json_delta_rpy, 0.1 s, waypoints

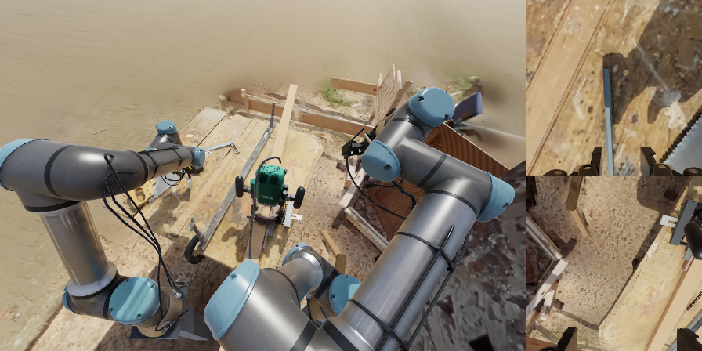R 372 -368 427, 46 0 -89, 0 100 0, 87. L 584 332 60, -1 0 -100, -5 100 0, 38. Camera -127 -39 923, 64 -2 -77, -1 -100 2

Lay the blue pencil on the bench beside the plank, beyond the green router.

{"left": {"position": {"x": -60.1, "y": -17.2, "z": -4.9}, "rotation": {"roll": 0.0, "pitch": -0.1, "yaw": 2.8}}}
